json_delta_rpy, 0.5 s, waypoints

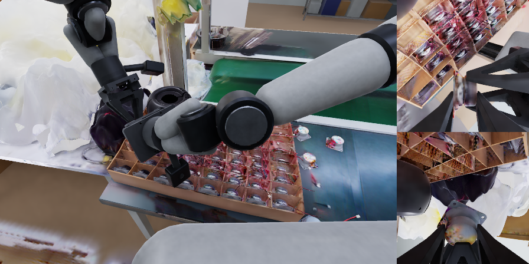R 359 180 161, 64 54 -55, -65 76 0, 33. L 374 195 170, -42 -36 -83, -63 -55 55, 22. Base. Camera 62 60 459, 70 0 -72, -1 -100 -1

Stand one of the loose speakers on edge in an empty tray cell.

{"right": {"position": {"x": 0.1, "y": -0.1, "z": 0.0}, "grip": 0.56}, "left": {"position": {"x": 0.0, "y": -0.3, "z": 0.2}, "rotation": {"roll": -0.4, "pitch": -0.1, "yaw": 0.2}, "grip": 0.11}, "base": {"forward": -0.2, "left": -0.1, "turn_left": 0.0}}
